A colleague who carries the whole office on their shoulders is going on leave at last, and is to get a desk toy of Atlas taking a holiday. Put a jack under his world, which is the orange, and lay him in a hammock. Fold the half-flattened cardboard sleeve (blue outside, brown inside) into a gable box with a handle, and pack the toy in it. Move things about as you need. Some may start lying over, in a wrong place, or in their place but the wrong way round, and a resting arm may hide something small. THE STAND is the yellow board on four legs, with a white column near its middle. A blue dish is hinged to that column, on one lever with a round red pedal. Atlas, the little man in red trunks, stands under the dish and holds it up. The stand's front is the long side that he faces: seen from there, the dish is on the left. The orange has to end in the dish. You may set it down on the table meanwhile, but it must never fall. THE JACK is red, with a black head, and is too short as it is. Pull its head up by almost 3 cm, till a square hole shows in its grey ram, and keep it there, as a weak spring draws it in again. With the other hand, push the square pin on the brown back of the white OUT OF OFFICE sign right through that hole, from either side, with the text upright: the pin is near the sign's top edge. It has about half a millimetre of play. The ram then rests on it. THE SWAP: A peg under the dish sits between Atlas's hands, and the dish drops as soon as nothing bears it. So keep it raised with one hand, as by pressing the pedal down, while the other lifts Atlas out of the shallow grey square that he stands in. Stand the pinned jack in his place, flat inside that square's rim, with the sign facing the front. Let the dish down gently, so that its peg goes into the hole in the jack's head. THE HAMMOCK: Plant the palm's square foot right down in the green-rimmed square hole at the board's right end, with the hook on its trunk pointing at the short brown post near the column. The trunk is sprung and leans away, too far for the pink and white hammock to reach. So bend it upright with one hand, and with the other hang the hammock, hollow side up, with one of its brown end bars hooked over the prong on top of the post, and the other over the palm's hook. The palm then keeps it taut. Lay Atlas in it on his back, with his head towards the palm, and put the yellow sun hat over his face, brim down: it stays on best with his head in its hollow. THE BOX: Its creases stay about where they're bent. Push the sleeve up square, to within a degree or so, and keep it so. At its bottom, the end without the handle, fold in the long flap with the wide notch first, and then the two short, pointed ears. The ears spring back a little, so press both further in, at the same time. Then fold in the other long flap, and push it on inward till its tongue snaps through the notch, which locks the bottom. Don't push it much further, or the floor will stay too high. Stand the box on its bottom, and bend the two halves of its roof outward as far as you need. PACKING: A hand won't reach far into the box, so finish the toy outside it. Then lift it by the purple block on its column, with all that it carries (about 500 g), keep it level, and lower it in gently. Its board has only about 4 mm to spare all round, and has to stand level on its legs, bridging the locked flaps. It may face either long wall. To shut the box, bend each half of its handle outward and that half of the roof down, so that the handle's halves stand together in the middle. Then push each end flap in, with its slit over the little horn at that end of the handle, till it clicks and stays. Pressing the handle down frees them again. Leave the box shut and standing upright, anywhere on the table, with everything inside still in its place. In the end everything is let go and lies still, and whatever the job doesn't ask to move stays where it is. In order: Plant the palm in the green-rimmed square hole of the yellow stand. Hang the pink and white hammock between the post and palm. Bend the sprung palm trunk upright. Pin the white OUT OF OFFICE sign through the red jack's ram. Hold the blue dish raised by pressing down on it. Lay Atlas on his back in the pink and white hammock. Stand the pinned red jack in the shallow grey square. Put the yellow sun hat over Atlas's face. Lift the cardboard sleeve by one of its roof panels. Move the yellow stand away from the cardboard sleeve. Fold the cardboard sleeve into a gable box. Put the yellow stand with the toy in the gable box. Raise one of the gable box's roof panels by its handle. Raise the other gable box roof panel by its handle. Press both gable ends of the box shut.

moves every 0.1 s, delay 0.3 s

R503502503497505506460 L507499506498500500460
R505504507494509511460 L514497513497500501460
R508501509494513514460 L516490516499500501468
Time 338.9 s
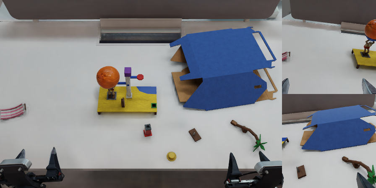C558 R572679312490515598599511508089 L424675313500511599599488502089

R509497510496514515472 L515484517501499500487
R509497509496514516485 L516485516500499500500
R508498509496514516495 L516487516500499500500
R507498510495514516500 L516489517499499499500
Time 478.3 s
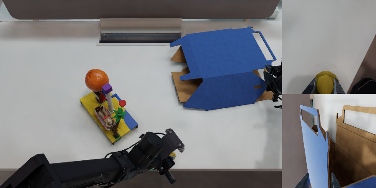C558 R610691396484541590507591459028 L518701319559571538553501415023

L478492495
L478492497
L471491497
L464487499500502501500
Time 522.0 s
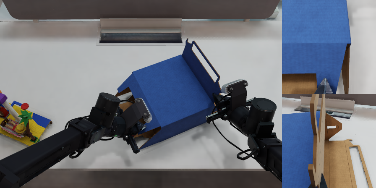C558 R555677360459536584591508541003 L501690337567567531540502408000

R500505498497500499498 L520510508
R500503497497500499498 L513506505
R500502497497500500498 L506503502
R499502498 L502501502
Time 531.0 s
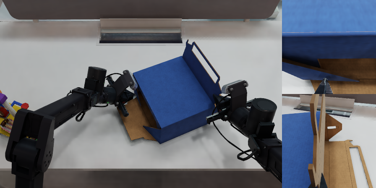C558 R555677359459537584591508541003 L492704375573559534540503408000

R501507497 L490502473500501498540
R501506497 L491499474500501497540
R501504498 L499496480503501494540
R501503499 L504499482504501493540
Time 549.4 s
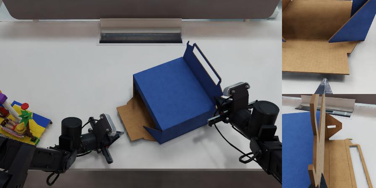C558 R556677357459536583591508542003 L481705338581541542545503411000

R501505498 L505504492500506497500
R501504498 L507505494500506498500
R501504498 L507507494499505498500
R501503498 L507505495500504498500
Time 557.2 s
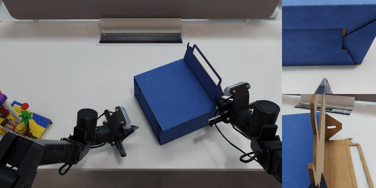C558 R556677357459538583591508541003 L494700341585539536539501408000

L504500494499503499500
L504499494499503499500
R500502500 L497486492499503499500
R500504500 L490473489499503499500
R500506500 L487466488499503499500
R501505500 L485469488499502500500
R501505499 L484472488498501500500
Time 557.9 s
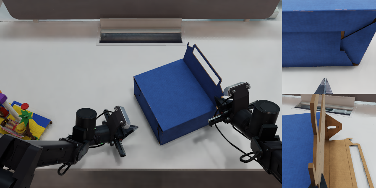C558 R556677357459537583591508542003 L492694341585538536539501408000

R502505499 L484471490498500500500
R495490495502500493498 L479466488498497501500
R487475492507498488498 L473460487498495502500
R480466489511496485498 L469458485498491502500
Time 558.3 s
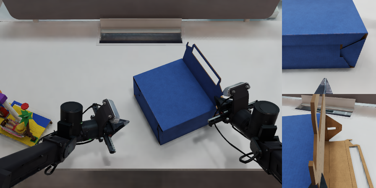C558 R556677357458536583590508542003 L485682338584538539541502409000

R478457491515495485498 L467462483496488502500
R480457493517496487498 L471469484495488502500
R482461494516497489498 L475475486494488502500
R484465495515497490498 L477478487494489502500
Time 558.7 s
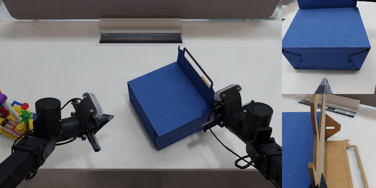C558 R550673353460539583589495546003 L475667335579539547550503414000

R483466494515497491498 L477478487495489501500
R482466493515497491498 L477477487496489501500
R482466493515497491498 L478477488496489501500
R481468492515498492498 L477477488495489501500
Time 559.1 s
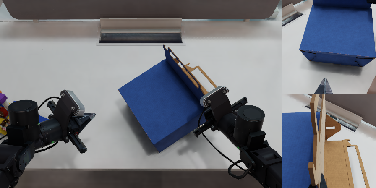C558 R541665348459535584582474551003 L463654329568544559565502424000

R480469492515498492498 L476477488495489501500
R480470492515498493498 L477477487495489501500
R480472491515497493498 L478477487496489501500
R479474490515497492498 L478477487496489501500
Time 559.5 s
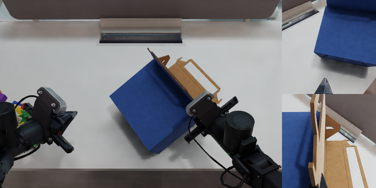C558 R532660343458531585575458552003 L453643326556547568576502435000

R480475490514498493498 L478478488496489501500
R477478487515498492498 L488489492496494500500
R473480485516497490498 L497499496497498499500
R481483490512498493498 L501503498
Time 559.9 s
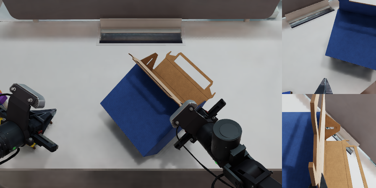C558 R524656339456526586566445551003 L445634322545549574584503447000

R481487490512498493498 L502502499
R476489487513498492498 L502502499
R480490489511498494498 L502502499
R480494488510498493498 L503502499
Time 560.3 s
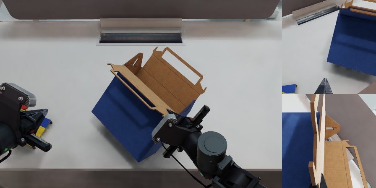C558 R513653332453520586554429546003 L442632320542550576587503450000

R475497485511498492498 L503502499
R479497488509498493498 L503502499
R479501488509498493498 L502501500
R475505485509497492498 L502501500
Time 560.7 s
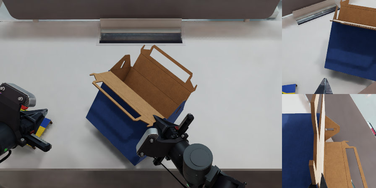C558 R504653327451515586544419539003 L442632320542550576587502451000

R478504486508497493498 L503501499
R479508486507497493498 L503501499
R476511485508497492498 L503501499
R480510488507498492498 L503501499
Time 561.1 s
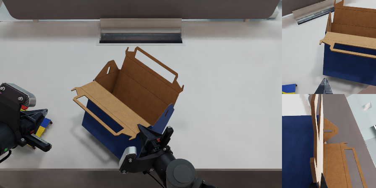C558 R494654320448511585532410530003 L442632320542551576587502451000

R482511490507500492498 L510508510499502499500
R483509490509501493498 L517515522
R483503491510501494498 L516516527500502500500
R487500493506499497498 L515514529
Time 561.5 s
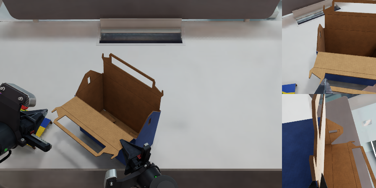C558 R483660313442511581518405525003 L443633321542551575587502450000

R494501498503500499498 L517514530502501499500
R499502501 L517514528
L516513528502501499500
L516512528502502500500
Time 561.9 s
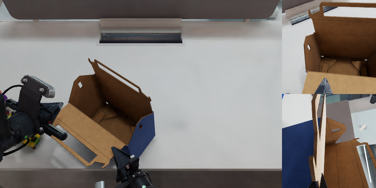C558 R478664309443508582511402517003 L449640330544552573585501447000

L516512526
L510507517
L508504514
L508505514501501499500
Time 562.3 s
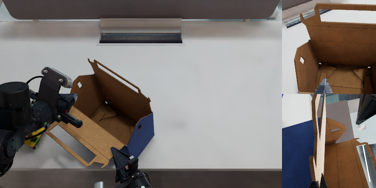C558 R478664309443507582512402516003 L455647341546552572584501446000

L509506513
L508503511
L507500509
L505499509
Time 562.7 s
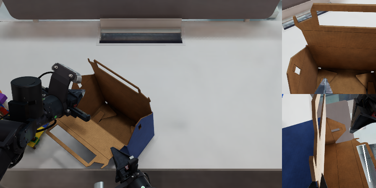C558 R478664309443507582512402516003 L458651346546553571583501445000

L505499508
L505500507
L505500507502501499500
L504499507
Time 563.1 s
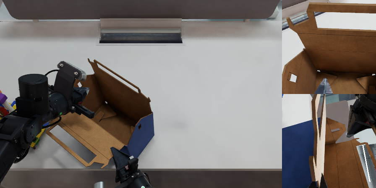C558 R478664309443507582512402516003 L460652349547552571583501445000

L503499504
L502498502
L502497501
L503497500
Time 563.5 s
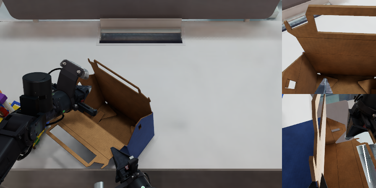C558 R478665309443507582511402516003 L461653351547552571583501445000

L503497500
L502498501
L502498501
L502497501
L502497500
L502498500
L502498500
L502498500
L502498500
R503499503498500502498 L512499509501503500500
R506498506496500504498 L522501517500504500500
R506497507494499506498 L526503522500504500500
R506497508494499507498 L525502522501503500500
R502498504496499506498 L521501522501502499500
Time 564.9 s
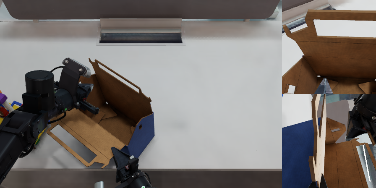C558 R479664310444507582512402517003 L464653353548552571582501443000

R500499500498499504498 L519500520501502499500
R498499499499498503498 L515500517
R498499499499498502498 L513499515
R498498498 L512499515
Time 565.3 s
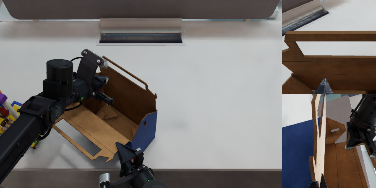C558 R481664313444509582517404522003 L474655363552552568579501438000

R498499498 L512499515
R498499499 L507498509
R498499499 L502498504
R498499498 L500497502
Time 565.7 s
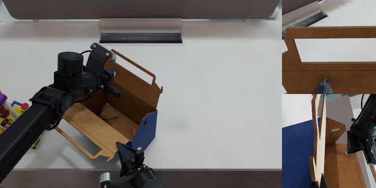C558 R481664313444509582517404522003 L478656367553552567578500438000

R498499498 L500498502
R498499499 L490490494
R498499499 L481483487
R498499499 L478479483
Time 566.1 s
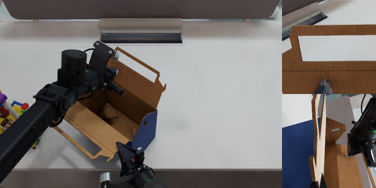C558 R481664313444509582517404522003 L479656369553551567578501438000

R498499499 L486486488
R498499498499499502538 L490493489
R498499498499499502538 L489495489
R498495500501499504526 L488491489
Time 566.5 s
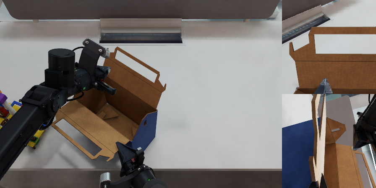C558 R481664313444509582517404522003 L473649365553550569579501439000

R497489500502500506507 L491491491
R497488500502500506500 L494495492
R497486500502500506500 L494496493
R498486500502500506500 L494495493
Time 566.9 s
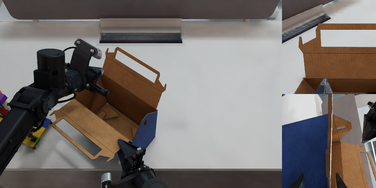C558 R482667313444513582513404524039 L469646361552551569579500439000

R498486500502500506500 L495495494
R498486500502500506500 L495496494
R498486500502500506500 L496496495
R498487500502500506500 L497497496
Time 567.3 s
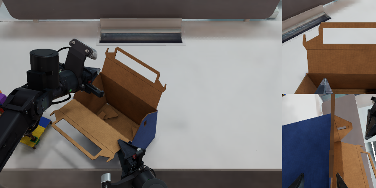C558 R482667313444513582513404524040 L467645360553551568579500439000

R498488500501500505500 L499498497
R498491500501500504500 L500498498
R499493500501500503500 L500498498
R499494500 L500499498
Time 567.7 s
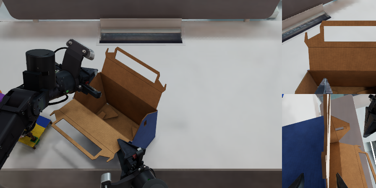C558 R481666313444511582515404524040 L466644359553551568579500439000

R499494500 L500498498
R499494500 L500498498
R499495500 L500498498
R499494500 L500498498
R499496501 L500498498
R500497501 L500498498
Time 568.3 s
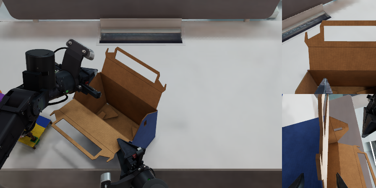C558 R481665313444510582516404523040 L466644359553551568579500439000

R500496500
R500496501
R499497500
R499497500
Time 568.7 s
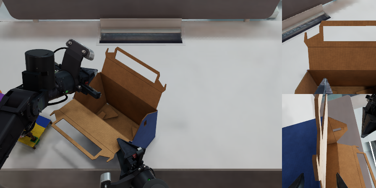C558 R481665313444510582517404523040 L466644358553551568579500438000

R500497501
R500497501
R500497501
R499497500
R506495491 L486496498500498501540
R512495482 L473493496499497501540
R515495477 L465494495499496501530
R516498477 L465499493499497501511
R519490479496501504460 L468505493498498501500
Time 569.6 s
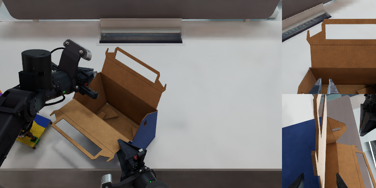C558 R483663310443509582518404522040 L461642358551551569580501440031

R521481481493501508460 L470509494497498501500
R519481486492501508476 L477509495
R519491491490502509500 L475511494498499501500
R520497494487502512500 L470512493498498501500
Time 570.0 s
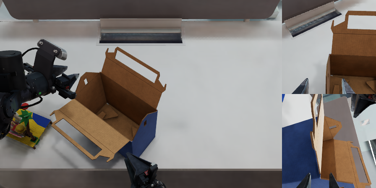C558 R489659302443508582521405524014 L449641356548552571583501444042

R514500496491502509500 L479510496
R513502498491502509500 L479510496499499501500
R516503499489502511500 L473512494499499501500
R512501500491501509500 L478510496
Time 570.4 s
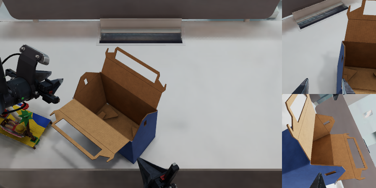C558 R497653299444510582536414535000 L436644353544554572585501448042

R511502501490500510500 L480510495498499500500
R514504501488501512500 L474512494498499500500
R511503501491501510500 L479512496
R510504501491501510500 L480513496498499500500
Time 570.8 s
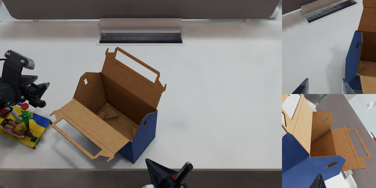C558 R502653298443512581547423544000 L428647352542555573586502449042

R513504502489501512500 L474515495498499500500
R510503502491501509500 L479514496
R510504502490500510500 L480514496497499500500
R513505503488500512500 L474515495498499499500
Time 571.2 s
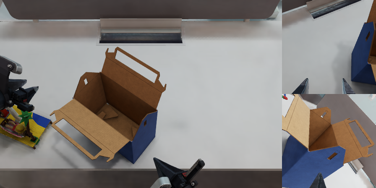C558 R508653300444514581559438551000 L417650349538556574588502452042

R509503502491500509500 L478513496
R509504502491501509500 L480512496498499500500
R513504504489501512500 L475514495498499499500
R510502503491501510500 L479513496
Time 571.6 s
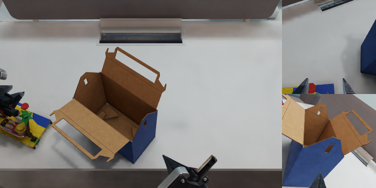C558 R512653301443516581567451556000 L408653348536557574589502455042

R509502503490500510500 L479512496498499500500
R510502504489500511500 L477512496499499500500
R509500504491500509500 L480512496
R508497504491500509500 L485511498
